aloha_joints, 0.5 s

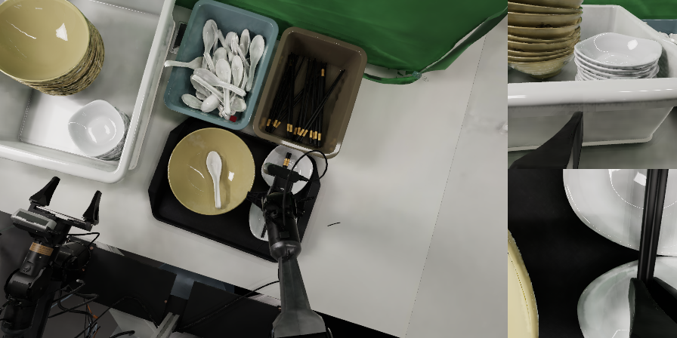R joints 24 101 -63 -1 53 31, 297 -166 48, 2 0 -100, -1 -100 0, 10. L joints 3 -1 2 -9 17 5, 184 294 144, 97 -1 -25, -2 -100 -2, 100. Camera 301 -111 966, 7 2 -100, 30 -95 0
[0.058, -0.019, 0.037, -0.154, 0.297, 0.094, 1.00, 0.416, 1.761, -1.099, -0.013, 0.932, 0.546, 0.10]

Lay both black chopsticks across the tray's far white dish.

[-0.026, 0.180, -0.256, -0.090, 0.498, -0.043, 1.00, 0.417, 1.685, -1.061, -0.071, 0.858, 0.401, 0.00]
